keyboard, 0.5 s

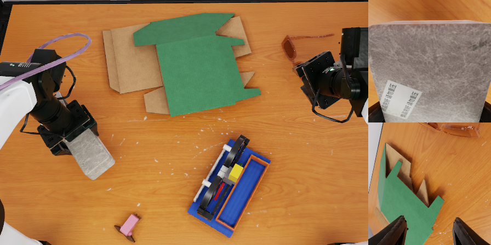R 250 700 409, -27 79 55, 47 61 -64, 46. L -247 766 284, 23 97 -11, 78 -12 62, 65. Camera 850, -2 92 40, 100 2 0

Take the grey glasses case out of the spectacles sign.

R> d54 f19 w19 k7 j2 x1 L> d24 f15 s15 i3 e9 j5 x40
